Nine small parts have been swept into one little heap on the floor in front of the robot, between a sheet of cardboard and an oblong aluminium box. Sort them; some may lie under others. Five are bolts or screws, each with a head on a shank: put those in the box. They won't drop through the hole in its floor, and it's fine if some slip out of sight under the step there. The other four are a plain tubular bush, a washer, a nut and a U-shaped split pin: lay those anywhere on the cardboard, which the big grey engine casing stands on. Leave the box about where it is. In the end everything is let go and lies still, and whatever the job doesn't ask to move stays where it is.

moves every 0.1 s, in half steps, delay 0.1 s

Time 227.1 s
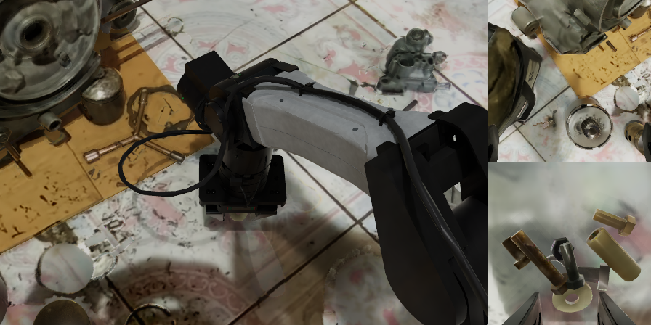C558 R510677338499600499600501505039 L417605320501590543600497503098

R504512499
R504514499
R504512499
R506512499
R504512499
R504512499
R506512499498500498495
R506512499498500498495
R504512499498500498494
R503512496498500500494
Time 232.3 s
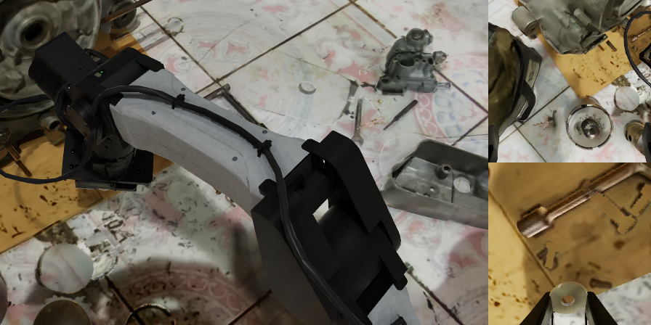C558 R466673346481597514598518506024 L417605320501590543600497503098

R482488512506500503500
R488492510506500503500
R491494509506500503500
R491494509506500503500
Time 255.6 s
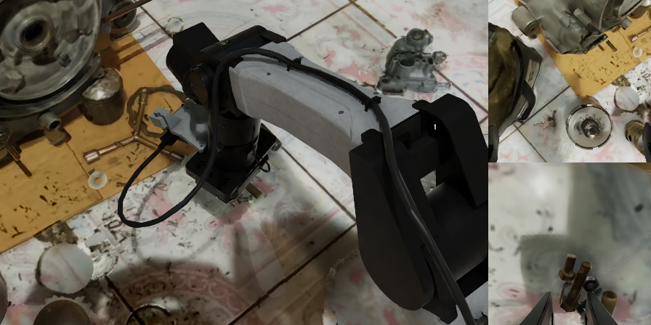C558 R507673345501600499558501582024 L417605320501590543600497503098

R502512500
R502512500
R502514500
R502512500
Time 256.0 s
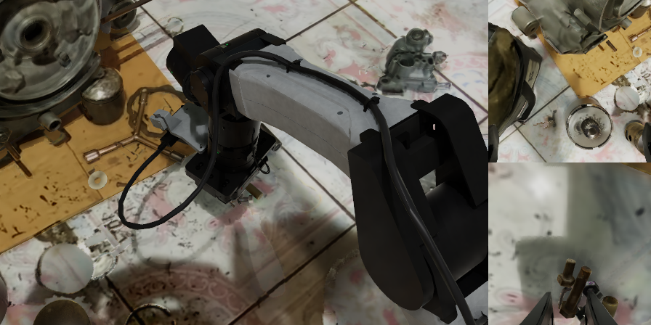C558 R507674345500600499558500582024 L417605320501590543600497503098

R502510498
R502508498
R502506500
R502506500
R502506498
R502504498
R502504498
R502504498
R502504498
R502504498
R502504498
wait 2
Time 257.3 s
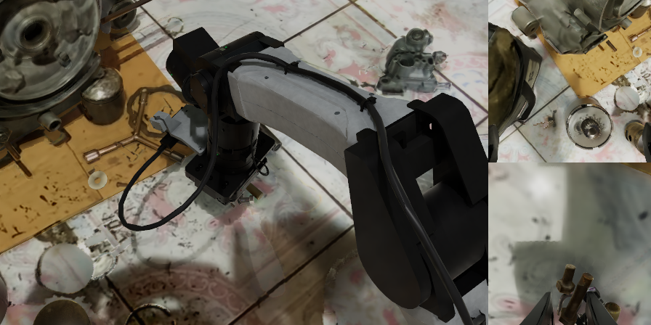C558 R507675345500600499558501582024 L417605320501590543600497503098

hold
R502502498498500498495
R502502498498500498495
R500500500500500500494
R498498502500500500494
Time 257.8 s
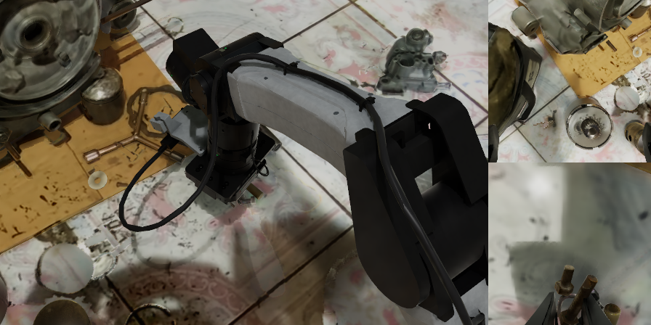C558 R507676345501600499558500582018 L417605320501590543600497503098

R500500500500500500494
R498498500500500502495
R496498499500500502495
R496498497498500502495
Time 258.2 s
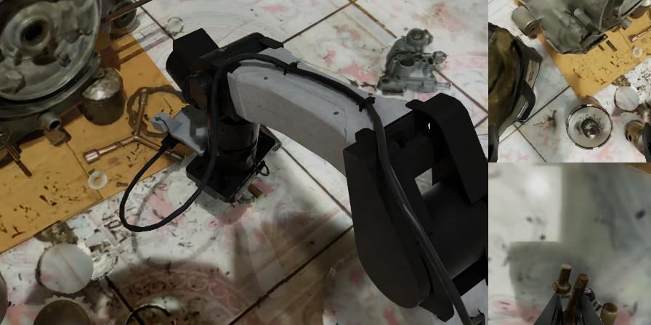C558 R507676345502600500558499582011 L417605320501590543600497503098

R496498497498500502495
R496500499500500502495
R496500499500500502495
R498502498500500502495
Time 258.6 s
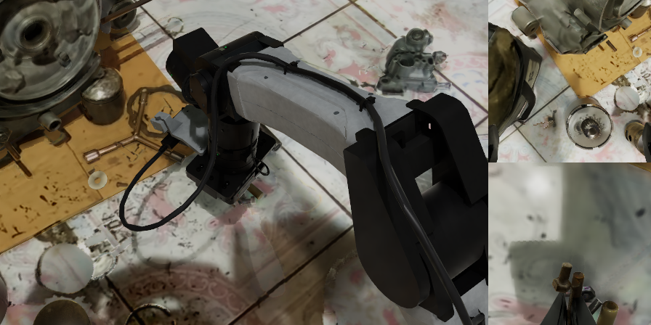C558 R507676345502600499558500582006 L417605320501590543600497503098

R498502500500500502495
hold
R498502498500500502507
hold
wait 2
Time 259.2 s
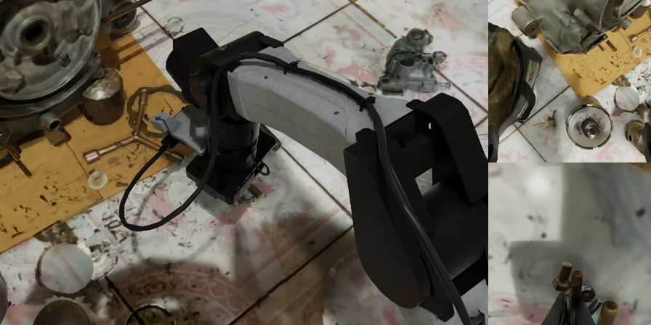C558 R507676345502600499558500582006 L417605320501590543600497503098

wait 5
R488488512505500507500
R478474525511500510500
R486446524511500510500
R497416524511500510500
R515410520511500510500
R533408523513498510500
R549402523513500510500
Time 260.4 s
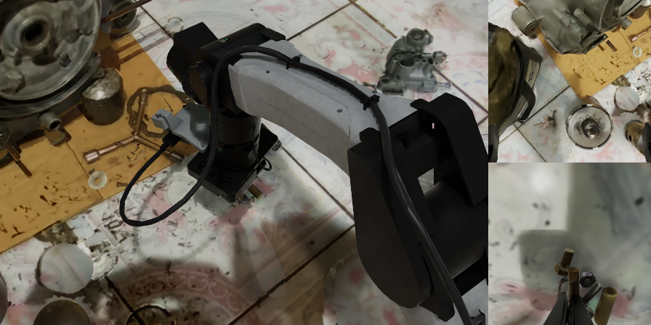C558 R509673344503600497558501582004 L417605320501590543600497503098

R558398518513498510500
R561410511513498508500
R566426505511496508500
R568434504509496505500
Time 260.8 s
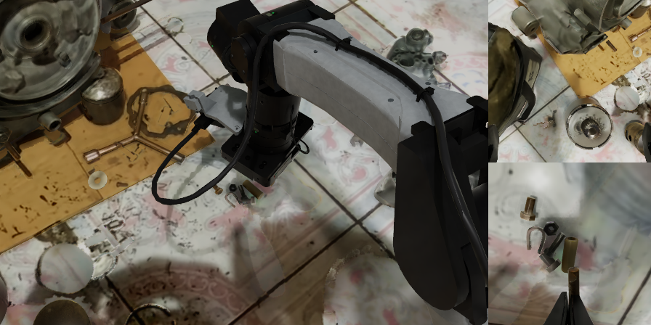C558 R519665346502600497559501581004 L417605320501590543600497503098

R570434504509496505500
R574432505511496506500
R580430503511496506500
R585430502511496506500
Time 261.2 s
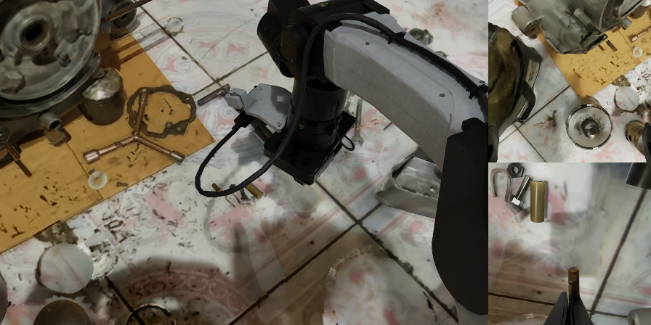C558 R531662345503600494559503581004 L417605320501590543600497503098

R564438503511494506500
R564442505513494506500
R570444506513494506500
R584442506514494504500
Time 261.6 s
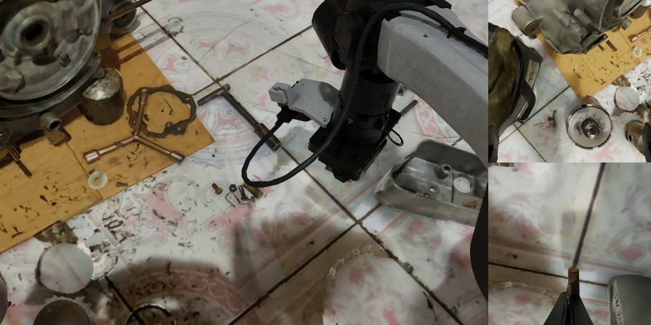C558 R543659344502600493559504580004 L417605320501590543600497503098

R562444505514494504500
R562448503514492504500
R570454502514494504500
R587454502514496502500
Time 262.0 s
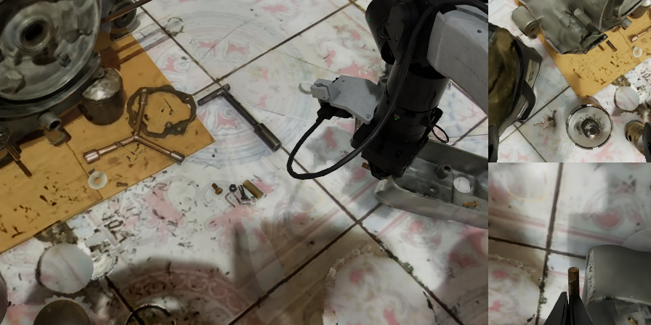C558 R555657345501600493559505581004 L417605320501590543600497503098

R564454503516496502500
R562456503516492502500
R570456502514492502500
R587458502514494500500
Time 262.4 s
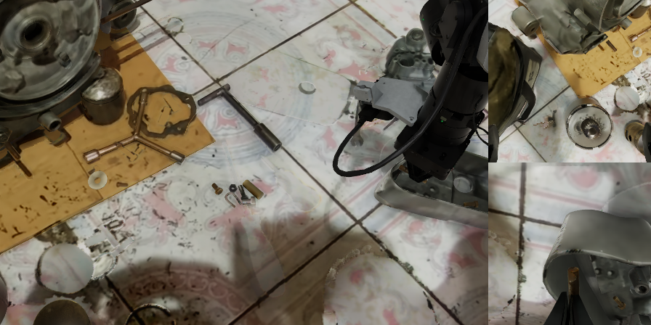C558 R566656344500600492559506580004 L417605320501590543600497503098

R564458505516494500500
R560470505514492500500
R566482503514492500500
R580492503514496500500
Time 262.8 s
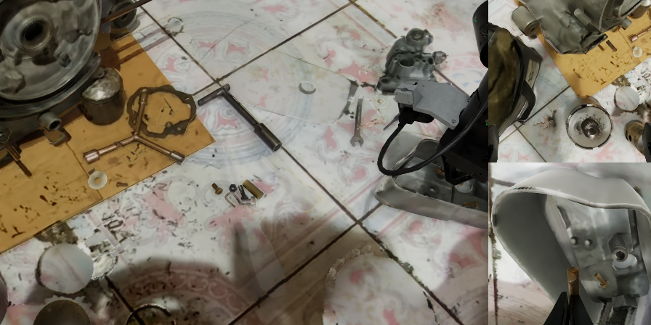C558 R578657344499600492559506581004 L417605320501590543600497503098

R558488504512496498500
R530504504510494497500
R513520506510494499500
R510526501508494499500
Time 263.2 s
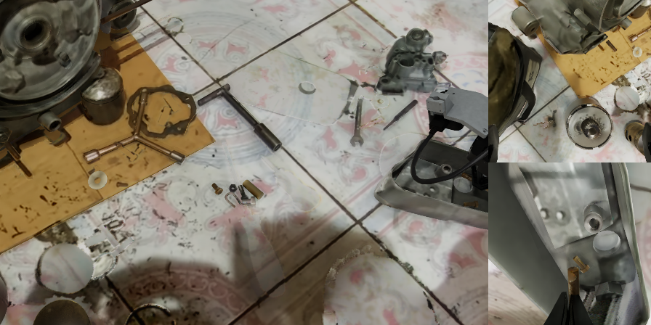C558 R586660344499600495559504581004 L417605320501590543600497503098

R512522502506496499500
R512518504
R512514504
R512510504
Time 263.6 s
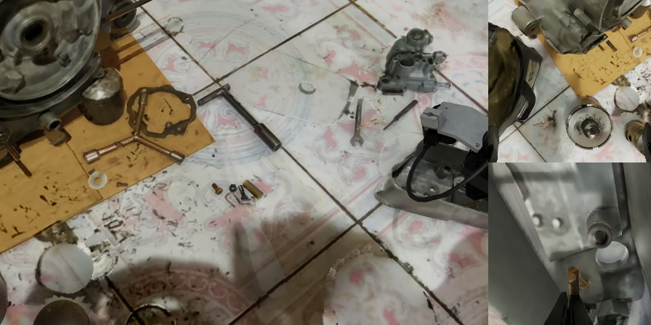C558 R587666344499600496557503582004 L417605320501590543600497503098

R510502503
R509500507506500499500
R509502509506500499500
R509502509
